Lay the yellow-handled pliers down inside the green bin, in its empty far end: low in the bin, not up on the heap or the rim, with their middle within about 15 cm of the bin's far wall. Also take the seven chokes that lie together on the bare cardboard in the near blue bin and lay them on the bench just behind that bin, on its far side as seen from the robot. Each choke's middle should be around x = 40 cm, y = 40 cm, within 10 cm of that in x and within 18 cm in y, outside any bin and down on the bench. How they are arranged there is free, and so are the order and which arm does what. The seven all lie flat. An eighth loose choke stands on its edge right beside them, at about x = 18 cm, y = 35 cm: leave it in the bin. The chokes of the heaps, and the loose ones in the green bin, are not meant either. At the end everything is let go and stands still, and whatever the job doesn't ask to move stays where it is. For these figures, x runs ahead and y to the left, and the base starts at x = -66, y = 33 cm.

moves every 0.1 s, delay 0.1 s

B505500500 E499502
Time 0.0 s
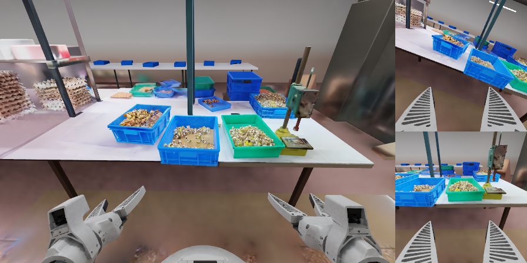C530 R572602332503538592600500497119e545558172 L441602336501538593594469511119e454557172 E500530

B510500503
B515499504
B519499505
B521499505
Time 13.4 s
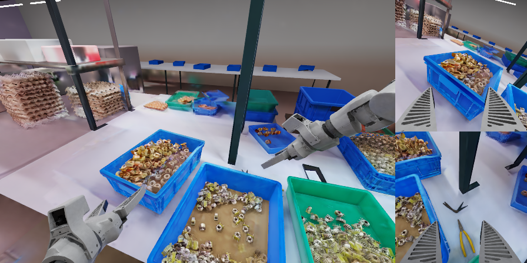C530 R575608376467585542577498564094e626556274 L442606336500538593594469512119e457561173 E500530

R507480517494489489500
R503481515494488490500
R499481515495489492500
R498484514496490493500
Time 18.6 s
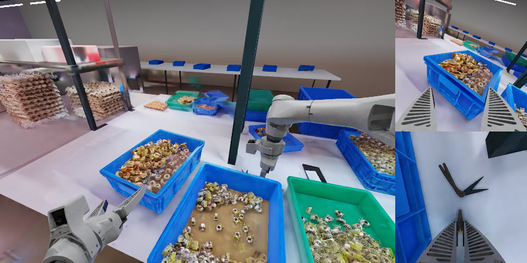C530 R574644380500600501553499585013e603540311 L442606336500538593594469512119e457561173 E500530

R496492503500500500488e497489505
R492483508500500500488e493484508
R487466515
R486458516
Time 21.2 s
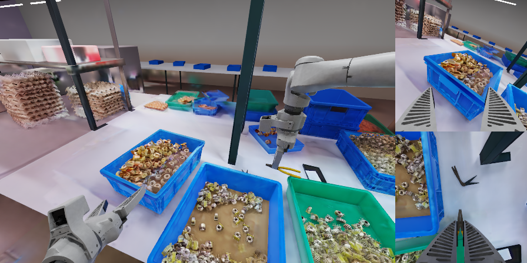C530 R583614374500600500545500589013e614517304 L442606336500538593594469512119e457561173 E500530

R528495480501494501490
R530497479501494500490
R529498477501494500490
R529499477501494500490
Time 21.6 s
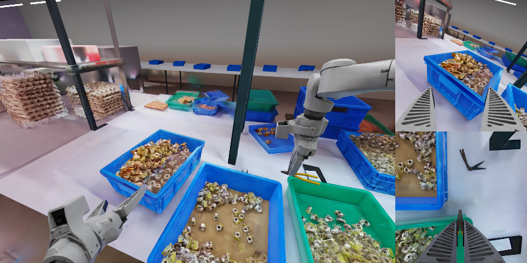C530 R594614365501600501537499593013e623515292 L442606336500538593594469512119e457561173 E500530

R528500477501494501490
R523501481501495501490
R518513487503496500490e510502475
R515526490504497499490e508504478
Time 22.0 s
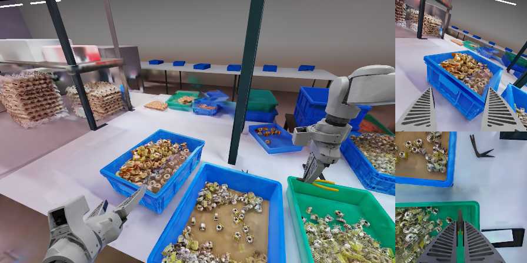C530 R605616356501600502530498595013e630517279 L442606336500538593594469512119e457561173 E500530

R509519497504498500490
R505525499504499499490
R503531500504500499490
R503533495502500499490
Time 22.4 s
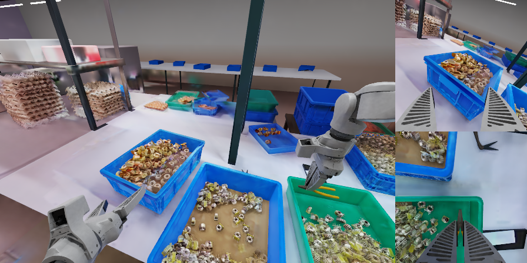C530 R608625356501600509527491596013e631519273 L442606336500538593594469512119e457561173 E500530

R502524494e500501501
R500520494e499497504
R501514501
R501515499
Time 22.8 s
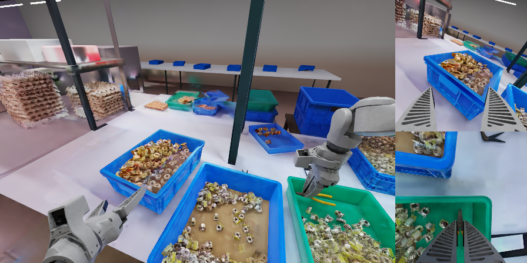C530 R609633355502599511528489596013e631521274 L442606336500538593594469512119e457561173 E500530

R500514497
R500511498
R500509498
R500508498e499493505
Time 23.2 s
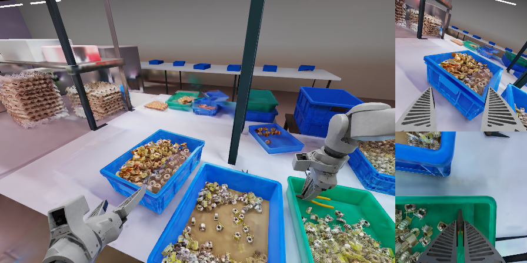C530 R609638356502599510528489596013e631521275 L442606336500538593594469512119e457561173 E500530

R500508498e498492505
R501504502
R501505501
R501506497
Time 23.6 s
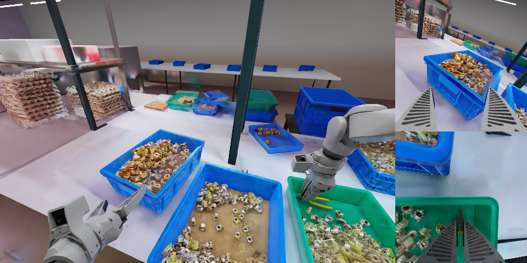C530 R609640356502599511527489596013e631519277 L442606336500538593594469512119e457561173 E500530

R500504497500500500514
R499503498500500500513
R500503497500500500511e499495502
R501503497e499495502
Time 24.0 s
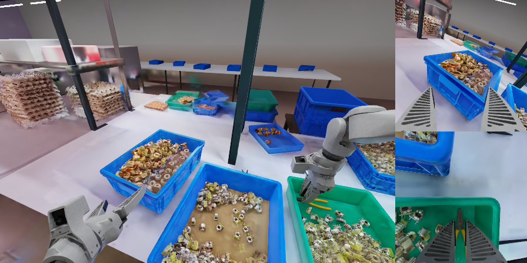C530 R609641356502599511528489596023e631520277 L442606336500538593594469512119e457561173 E500530

hold
hold
R501501498
R501501498
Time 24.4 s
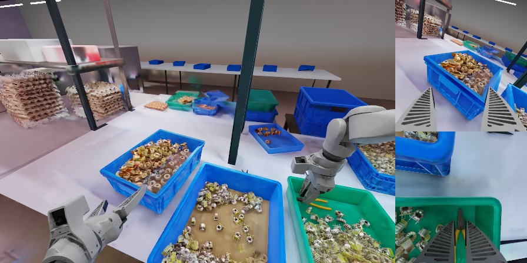C530 R609641356502599511527489596023e630519277 L442606336500538593594469512119e457561173 E500530

R501501498
hold
hold
hold
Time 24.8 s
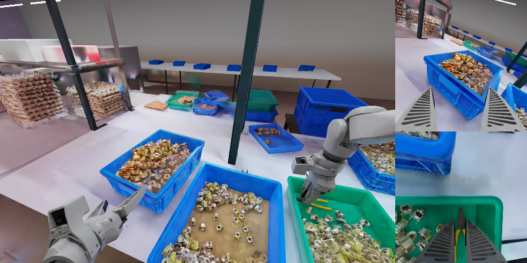C530 R609641355502599511527489596023e631518277 L442606336500538593594469512119e457561173 E500530

hold
R496485497499500500500
R493469495
R485457494498497500513
R479453493497494501513
R475454492496494501507
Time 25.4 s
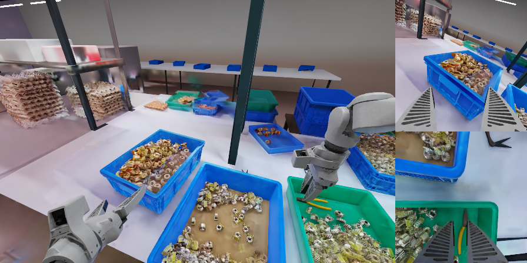C530 R603629352500600507525493597031e631514276 L442606336500538593594469512119e457561173 E500530

R473456491496494500500
R470468489498492500500
R470479488500491500500e499493500
R472485488500492501500e499496500
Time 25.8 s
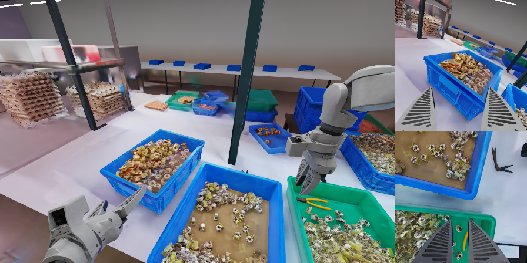C530 R592615347499600502514498599035e629506277 L442606336500538593594469512119e457561173 E500530

R472492488500491501500
R469496486500490501500
R468498486501490500500
R469501485501489500500
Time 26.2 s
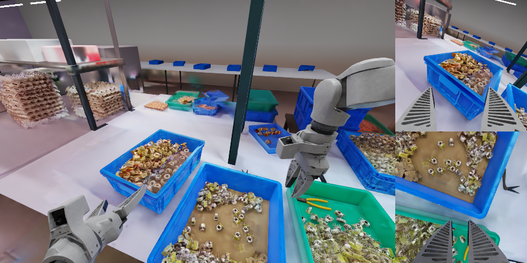C530 R579612342497600503501498600035e629505278 L442606336500538593594469512119e457561173 E500530

R469503483500489500500
R469504483500490501500
R470508483500491501500
R470510483499491500500
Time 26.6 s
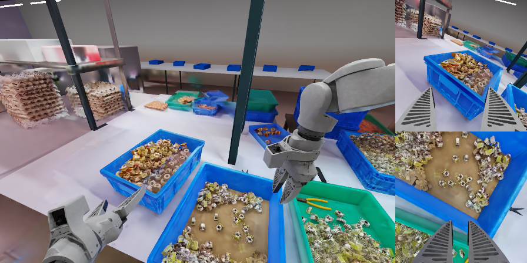C530 R566613337495600504486496599035e627503282 L442606336500538593594469512119e457561173 E500530

R472511483498492500500
R473514483498492500500e489507522
R472517483498492500500e488510524
R475519482498493499500
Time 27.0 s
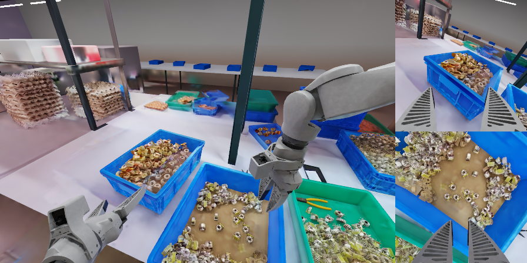C530 R554616332494600502474496597035e623503289 L442606336500538593594469512119e457561173 E500530

R476520482498493499500
R476520484498493500500
R478519484497494500500
R486513489498496500500
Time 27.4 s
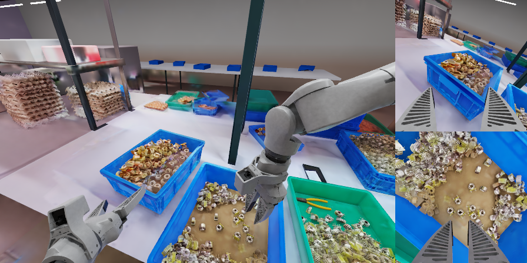C530 R543623326493600500465498594035e617506298 L442606336500538593594469512119e457561173 E500530

R490512493499497499500
R489511494499497500500
R490511493499497500500e493511510
R491508495500497500500
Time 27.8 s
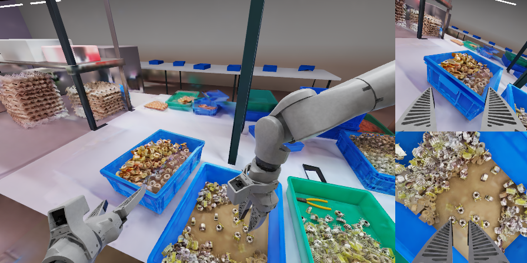C530 R538628323493600498460499592035e613508303 L442606336500538593594469512119e457561173 E500530

R494508497
R495506498500498500500
R496505498
R496504499
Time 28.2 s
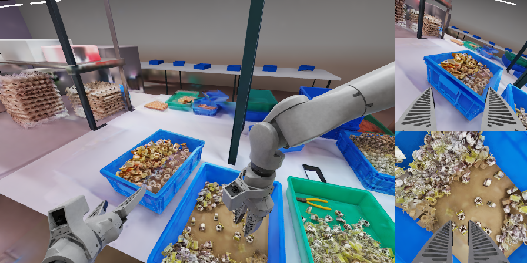C530 R536630322493600497458500591035e611511306 L442606336500538593594469512119e457561173 E500530

R495504499500498500500
R496504499
R495503499
R496502500
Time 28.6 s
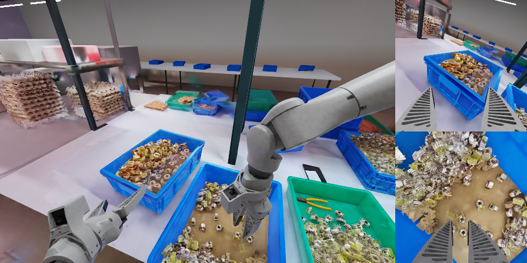C530 R534632321493600497456500590035e610511307 L442606336500538593594469512119e457561173 E500530

hold
hold
hold
hold
R500513502
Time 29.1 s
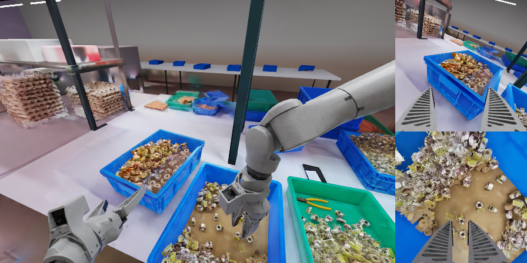C530 R534632321493600497456500590035e609512308 L442606336500538593594469512119e457561173 E500530

R500526502
R501525500
R500518497
R499509499500499500481
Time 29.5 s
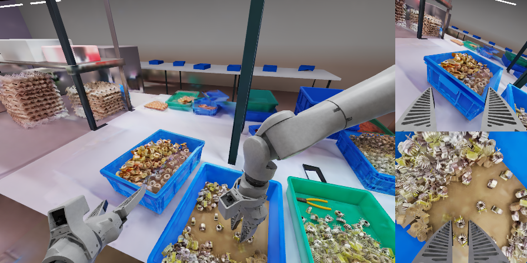C530 R534639322494600497457500590035e608516309 L442606336500538593594469512119e457561173 E500530

R499503499500499500481
R500500501500499500483
R500500501500499500485
R502481502500499500486
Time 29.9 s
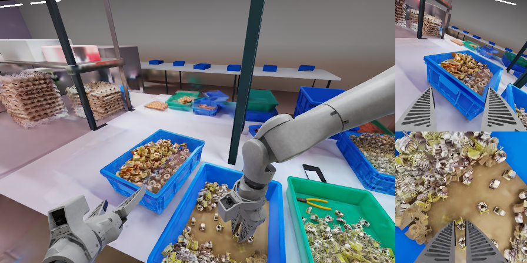C530 R533641321494600497456500590023e608516309 L442606336500538593594469512119e457561173 E500530

R504462503500499500486
R510454515501507501490e517481482
R516457526501514501490e520488479
R525463531501519500490
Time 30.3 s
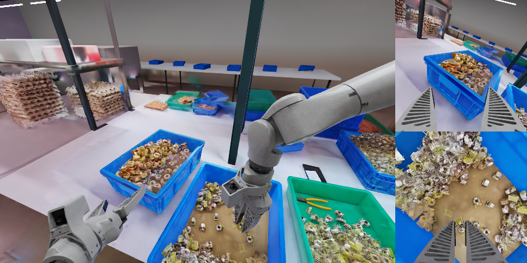C530 R536628324493600497461501592023e611511305 L442606336500538593594469512119e457561173 E500530

R527465535501521500490
R528466536501521500490
R527466537501521500490
R516478522501513500490
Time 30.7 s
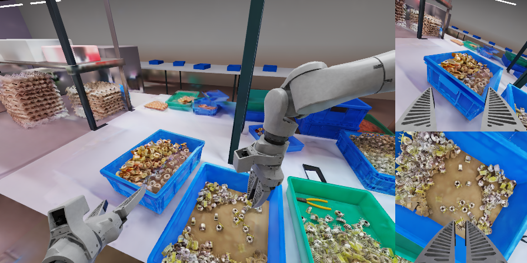C530 R547615336493600499488501599023e617508299 L442606336500538593594469512119e457561173 E500530

R506491509501504500490
R501498501
hold
hold
